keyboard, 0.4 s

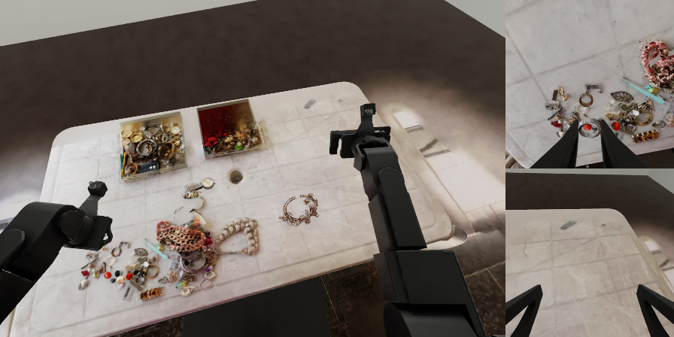R 289 500 405, 7 50 86, 99 -15 0, 99. L -349 554 123, -3 100 5, 100 3 -9, 22. Base. Camera 650, 1 87 50, 100 -1 0

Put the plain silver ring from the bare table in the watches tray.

R> x1 L> a1 f1 w45 i1 q1 x5
